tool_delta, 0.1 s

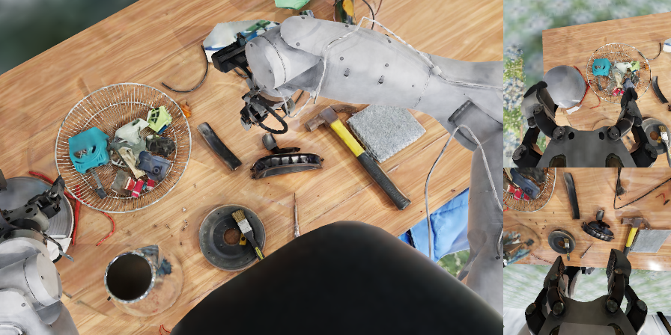R 22 808 341, -13 99 2, 81 9 58, 80. L -422 807 184, -34 59 73, 91 1 42, 120. Camera 1089, 0 96 28, 100 0 0

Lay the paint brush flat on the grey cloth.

R461478498490476515487
